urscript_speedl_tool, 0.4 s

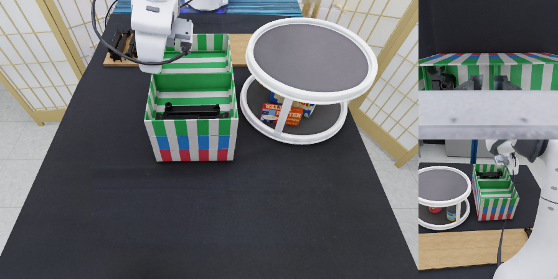R -120 350 480, -17 98 1, -1 -1 100, 18. Camera 566, 0 81 59, 100 0 0

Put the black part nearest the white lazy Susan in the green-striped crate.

speedl(in_tool([0.062, 0.269, 0.025, -0.04, 0.00, 0.28]), a=5)
rq_move(199)
